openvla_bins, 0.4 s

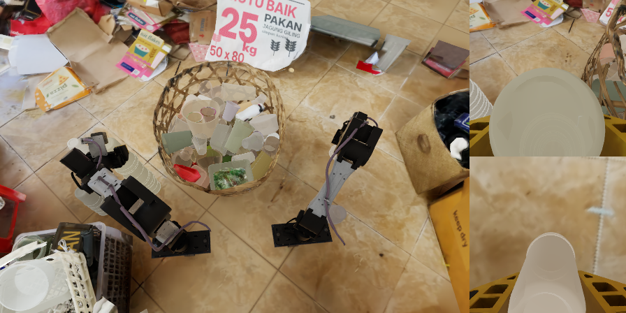R 512 -63 1216, 22 13 97, 85 45 -26, 41. L -449 -25 937, -8 -51 86, 98 -18 -2, 65. Camera 1166, -1 -47 -88

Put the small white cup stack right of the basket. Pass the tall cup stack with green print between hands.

109 163 99 130 129 126 97 138 101 68 132 120 126 162
